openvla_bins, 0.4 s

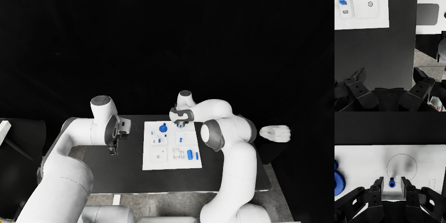R 101 101 1300, -2 65 76, 100 -2 5, 32. L -251 175 878, -3 66 75, 1 75 -66, 85. Camera 1093, 2 -65 -76

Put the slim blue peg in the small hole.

129 129 127 127 128 128 96 128 128 128 128 128 128 255
